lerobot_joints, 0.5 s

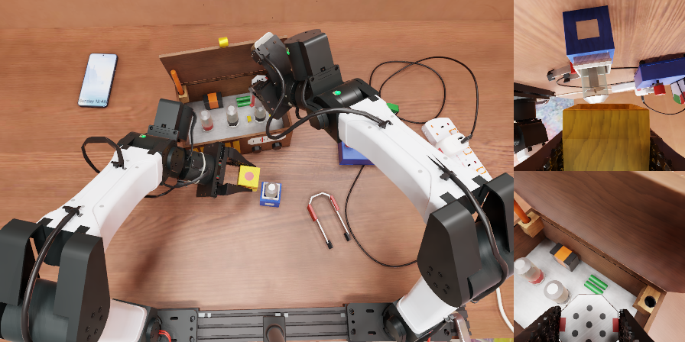R joints 27 108 83 -20 -12 -13, 458 7 176, 56 49 -66, 68 -73 3, 39. L joints -13 96 56 -36 54 -97, 280 42 120, -5 -82 -56, 98 -16 14, 42. Camera 65 30 792, 32 -1 -95, -3 -100 0
{"right_j1.pos": 26.9, "right_j2.pos": 107.9, "right_j3.pos": 82.5, "right_j4.pos": -19.7, "right_j5.pos": -12.0, "right_j6.pos": -12.5, "right_grip.pos": 40, "left_j1.pos": -13.1, "left_j2.pos": 95.8, "left_j3.pos": 55.9, "left_j4.pos": -36.2, "left_j5.pos": 53.7, "left_j6.pos": -97.4, "left_grip.pos": 43}

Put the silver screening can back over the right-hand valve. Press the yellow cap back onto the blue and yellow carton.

{"right_j1.pos": 26.6, "right_j2.pos": 107.9, "right_j3.pos": 81.9, "right_j4.pos": -19.5, "right_j5.pos": -12.2, "right_j6.pos": -12.6, "right_grip.pos": 33, "left_j1.pos": -12.4, "left_j2.pos": 96.1, "left_j3.pos": 55.4, "left_j4.pos": -35.6, "left_j5.pos": 60.2, "left_j6.pos": -99.4, "left_grip.pos": 35}
